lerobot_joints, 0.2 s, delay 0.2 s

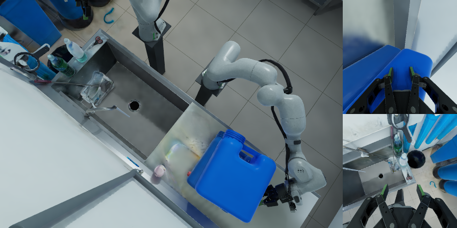R joints -18 -63 -11 -155 -10 120 0, 303 -483 426, 43 -18 -88, -37 -93 1, 87. L joints -85 -64 127 -61 -16 114 -12, 498 936 245, 80 -33 -50, 56 9 83, 53. Camera 598 393 1501, -14 -11 -98, -62 78 0
{"right_j1.pos": -17.8, "right_j2.pos": -63.0, "right_j3.pos": -10.6, "right_j4.pos": -154.8, "right_j5.pos": -9.6, "right_j6.pos": 119.6, "right_j7.pos": -0.1, "right_grip.pos": 100, "left_j1.pos": -85.3, "left_j2.pos": -63.8, "left_j3.pos": 127.3, "left_j4.pos": -61.1, "left_j5.pos": -15.7, "left_j6.pos": 113.6, "left_j7.pos": -12.1, "left_grip.pos": 60}

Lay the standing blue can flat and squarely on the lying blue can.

{"right_j1.pos": -17.8, "right_j2.pos": -63.0, "right_j3.pos": -10.6, "right_j4.pos": -154.8, "right_j5.pos": -9.6, "right_j6.pos": 119.6, "right_j7.pos": -0.1, "right_grip.pos": 100, "left_j1.pos": -84.7, "left_j2.pos": -63.2, "left_j3.pos": 126.8, "left_j4.pos": -62.3, "left_j5.pos": -15.9, "left_j6.pos": 113.1, "left_j7.pos": -11.0, "left_grip.pos": 60}
